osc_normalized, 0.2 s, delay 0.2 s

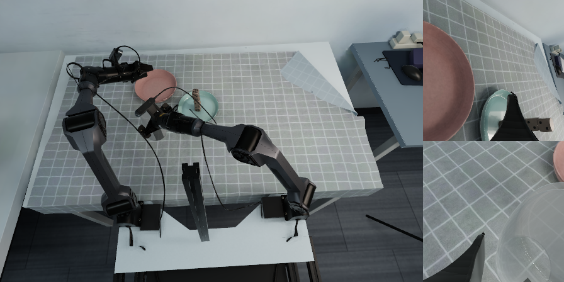R 336 229 108, 49 55 -67, 75 -66 1, 99. L 515 241 192, 50 -74 -45, -20 -60 77, 49. Camera -196 -7 937, 46 0 -89, -4 -100 -2

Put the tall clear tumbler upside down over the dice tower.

[0.003, -0.003, -0.003, 0.000, 0.000, 0.000, -1.00, 0.000, 0.000, 0.000, 0.000, 0.000, 0.000, 0.01]
